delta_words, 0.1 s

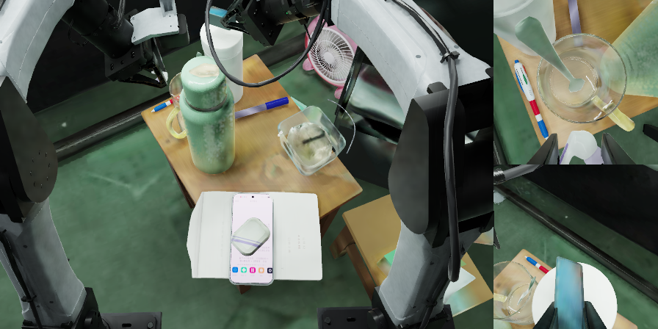R -34 497 474, -73 60 32, 39 -1 92, 16. L -154 560 415, 43 90 1, 19 -8 -98, 27. Camera 718, -2 91 41, 100 2 0

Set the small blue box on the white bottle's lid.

R right 1 down 2 tipaway 0 close 3 L right 0 tipaway 0 close 3
